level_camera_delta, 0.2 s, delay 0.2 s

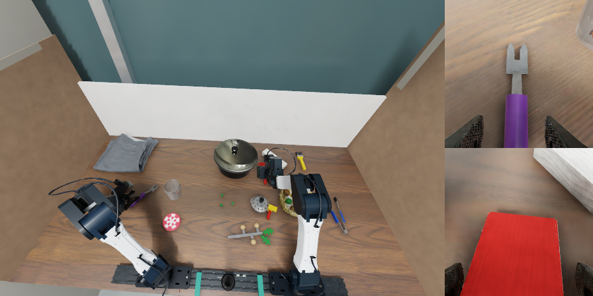R 266 856 611, -5 65 76, 100 -1 8, 74. L -408 821 419, 52 59 62, 76 0 -64, 42. Camera 882, 2 74 67, 100 -2 0

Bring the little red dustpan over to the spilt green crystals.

R501497498500500500468 L502496501500500499500
